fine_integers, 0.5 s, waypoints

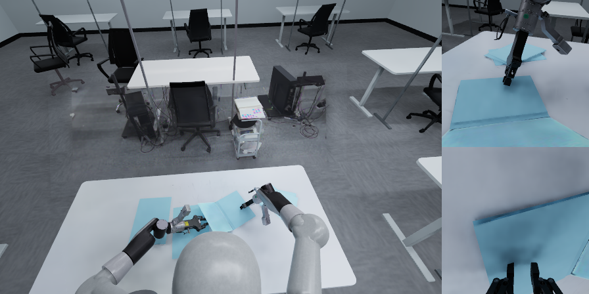R 569 -134 27, 10 48 -87, -49 79 37, 20. L 456 92 70, 35 -84 -42, -91 -41 6, 25. Camera -45 -22 1183, 70 2 -71, 1 -100 -2
56945,-13415,2673,-6804,27590,6646,2042,45570,9236,7025,18874,-11676,11584,2483

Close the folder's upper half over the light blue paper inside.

56893,-13147,2537,-6969,27565,6652,1960,48447,4741,12118,18913,-11696,11674,2385
